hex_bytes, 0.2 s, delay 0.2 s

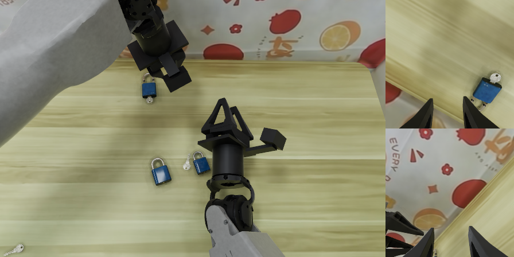R 65 474 278, 5 -2 100, 60 80 -2, 36. L -54 474 370, 18 98 6, -88 19 -44, 31. Camera 561, -1 90 44, 100 1 0

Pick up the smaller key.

80080080080080080093A88382781883981579AA4F
